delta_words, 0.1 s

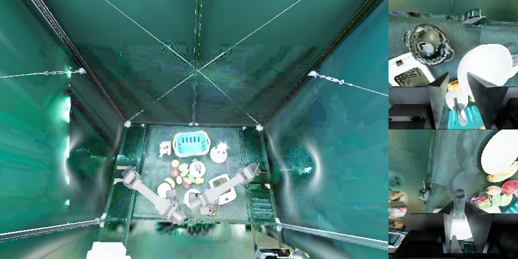R -80 1122 11, 23 97 11, -30 -4 95, 16. L 74 1113 45, -10 99 1, -99 -10 2, 36. Camera 1262, 2 90 44, 100 -2 0

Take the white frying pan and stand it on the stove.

R right 0 tipaway 0 close 16 L down 4 tipaway 0 open 1
